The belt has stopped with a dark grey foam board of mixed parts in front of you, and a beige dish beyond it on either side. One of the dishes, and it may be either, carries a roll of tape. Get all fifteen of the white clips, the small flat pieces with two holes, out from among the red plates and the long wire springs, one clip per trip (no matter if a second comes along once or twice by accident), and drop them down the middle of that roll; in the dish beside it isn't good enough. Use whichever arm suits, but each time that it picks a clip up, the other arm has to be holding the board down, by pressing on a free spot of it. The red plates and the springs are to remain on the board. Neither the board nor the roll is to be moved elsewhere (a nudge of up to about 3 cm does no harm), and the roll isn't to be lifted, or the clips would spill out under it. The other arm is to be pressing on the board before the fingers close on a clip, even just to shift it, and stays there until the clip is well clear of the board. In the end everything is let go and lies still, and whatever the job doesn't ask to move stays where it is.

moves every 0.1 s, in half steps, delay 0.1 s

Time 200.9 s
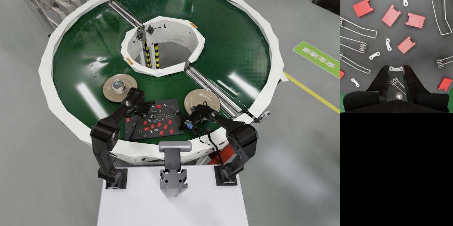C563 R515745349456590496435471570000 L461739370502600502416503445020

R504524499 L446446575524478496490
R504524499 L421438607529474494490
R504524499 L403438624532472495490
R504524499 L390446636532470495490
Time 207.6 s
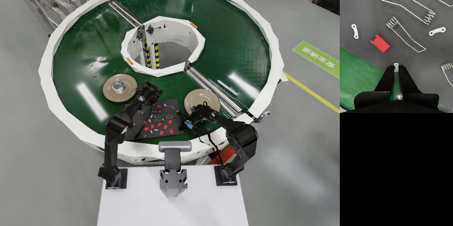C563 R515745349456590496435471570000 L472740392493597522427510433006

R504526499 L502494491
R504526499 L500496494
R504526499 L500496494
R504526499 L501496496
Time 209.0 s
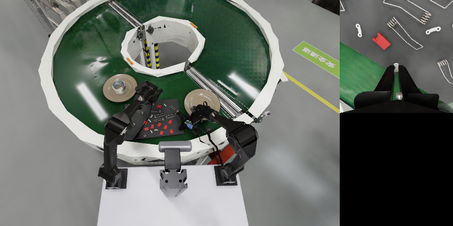C563 R515745349456590496435471570000 L472737391493597523426510434006

R504524499 L398450565512518505496
R504524499 L380450576514518505496
R504524499 L369456583514520506496
R504524499 L368462586516522506496
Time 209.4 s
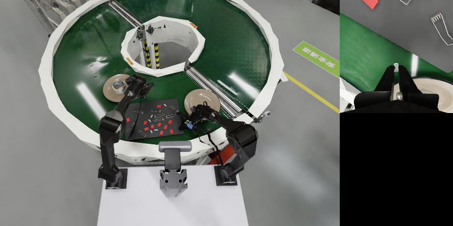C563 R515745349456590496435471570000 L456729401494595529420513441006

R504524499 L369474588516524506496
R504524499 L369486588516524506496
R504524499 L381496587516524506496
R504524499 L388498584518522505496
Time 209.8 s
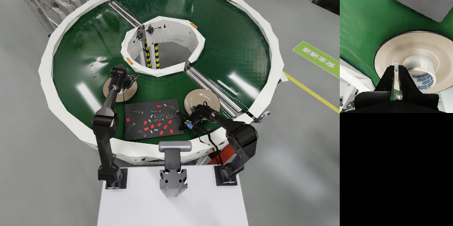C563 R515745349456590496435471570000 L434724414495593536414514451006

R504524499 L414504571519520503496
R504522499 L435508559519520503496
R504522499 L463506545519518501496
R504522499 L480500541519516501496
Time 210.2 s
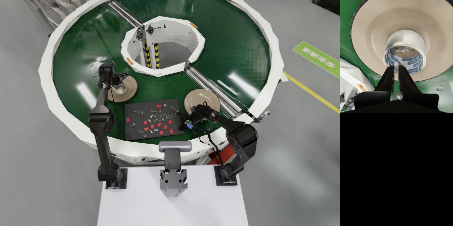C563 R515745349456590496435471570000 L419727423496591541409514460006

R504522499 L492492531516510500514
R504522499 L498490523514506498513
R504522499 L508490508506514500527
R504522499 L518488497503524503518
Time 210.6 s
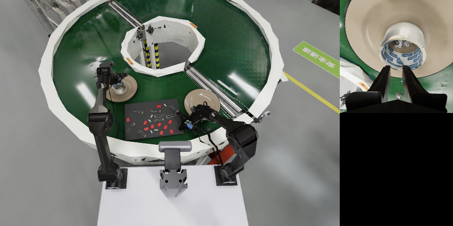C563 R515745349456590496435471570000 L417727425498590544407514466022

R504522499 L541488468498538507509
R504522499 L561488444494544508500
R504522499 L587490416492552508500
R504522499 L604494401490558509500
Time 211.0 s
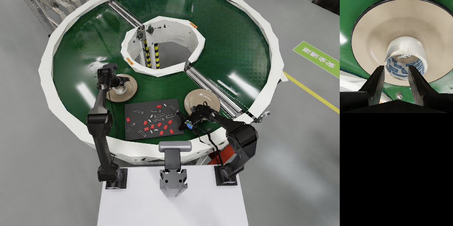C563 R515745349456590496435471570000 L423728417501593538402508483035

R504522499 L610504393488562509500
R504522499 L612510393488566509500
R504522499 L609518391487566512500
R504522499 L608526387485568512500
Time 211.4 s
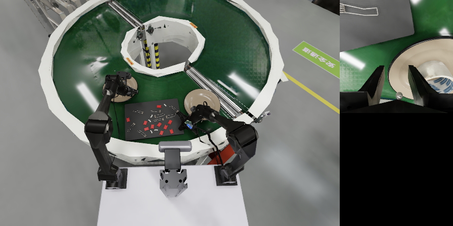C563 R515745349456590496435471570000 L439728398506596527402501518035

R504522499 L605534384483568513500
R504522499 L603542383481568514500
R504522499 L591550392481564514500
R504522499 L581556401481562515500
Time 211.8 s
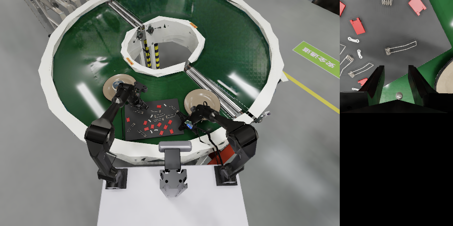C563 R515745349456590496435471570000 L456731378507598516415498553035

R504522499 L561556421481558514500
R504522499 L545554436481554514500
R504522499 L526544458483546513500
R504522499 L514542469483542513500
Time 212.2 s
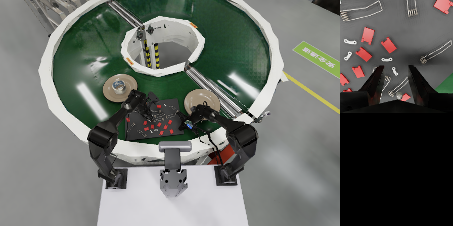C563 R515745349456590496435471570000 L466735366504600508436497577035

R504522499 L505538480484526509500
R504522499 L503530487487514506500
R504522499 L502524491490506503500
R504522499 L502522493492502502500
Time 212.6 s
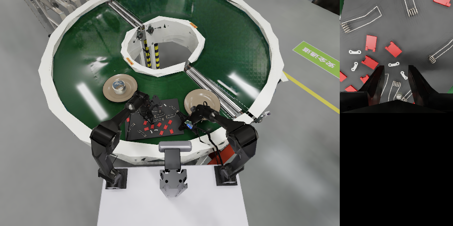C563 R515745349456590496435471570000 L467738364501600504448497585035

R504522499 L502522493492502502500
R504522499 L502522491492502500500
R504522499 L500518494492502500500
R504522499 L500512494
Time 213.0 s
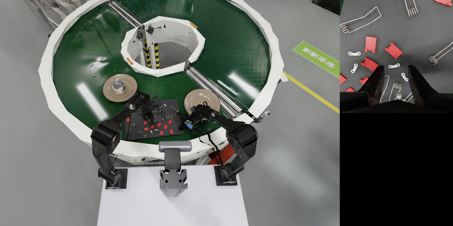C563 R515745349456590496435471570000 L467739364500600502449498586035

R504522499 L501508496
R504522499
R504522499
R504522499
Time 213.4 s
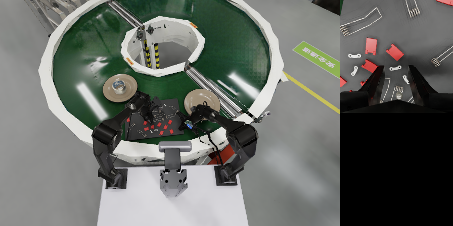C563 R515745349456590496435471570000 L467740363500600500449500586035

R504524499
R504524499
R504524499
R504524499
R504524499 L505506503
R504524499 L508514506500498500500
R504524499 L510518506500496500500
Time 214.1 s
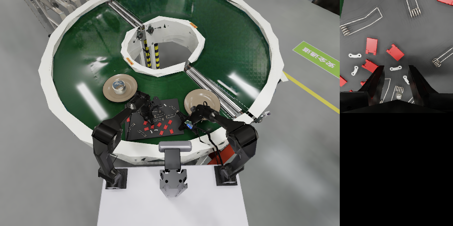C563 R515745349456590496435471570000 L467741363500600499449501586035

R504524499 L510520508
R504524499 L510520508
R504524499 L510522506
R504526499 L507522502
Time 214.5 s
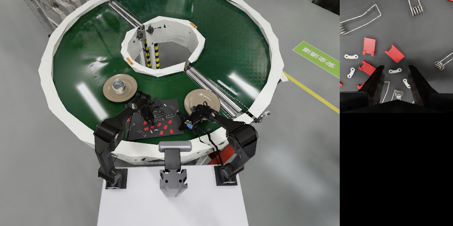C563 R515745349456590496435471570000 L468744364500600499448501585035

R504526499 L506524500
R504526499 L506522500
R504526499 L506522500
R504526499 L506520500502498499466
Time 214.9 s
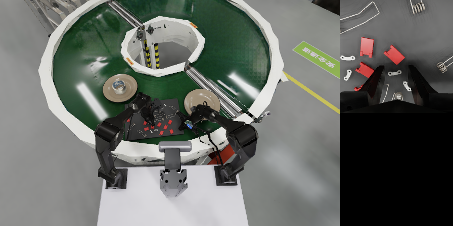C563 R515745349456590496435471570000 L468746364500600499448501585035

R504526499 L506520500502498499466
R504526499 L509520494500500500480
R504526499 L510520491498500501482
R504526499 L512520491498500501482
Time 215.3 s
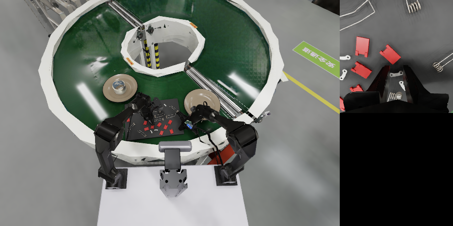C563 R515745349456590496435471570000 L467746366500600501447499585020

R504528499 L510520491498500501482
R504528499 L509480489499500498490
R504526499 L509442489501500498490
R504526499 L509448489
R504526499 L509458495
R504526499 L508478498
R504526499 L506488498
